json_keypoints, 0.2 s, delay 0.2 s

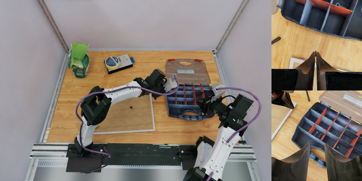R 208 -291 225, 79 47 -40, 51 -86 1, 30. L 311 -118 104, 26 -63 -73, -96 -26 -12, 2. Camera -155 14 969, 49 2 -87, 1 -100 -2
{"right": {"points": [113.5, -347.0, 272.9, 195.5, -269.6, 225.0, 220.9, -312.1, 225.4]}, "left": {"points": [280.4, -42.4, 192.1, 301.1, -120.5, 102.7, 321.8, -114.9, 105.2]}}

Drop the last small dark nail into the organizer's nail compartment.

{"right": {"points": [113.5, -347.0, 273.1, 195.4, -269.5, 224.9, 220.9, -312.4, 225.3]}, "left": {"points": [299.8, -92.9, 207.5, 343.6, -184.2, 142.4, 361.1, -174.8, 144.0]}}
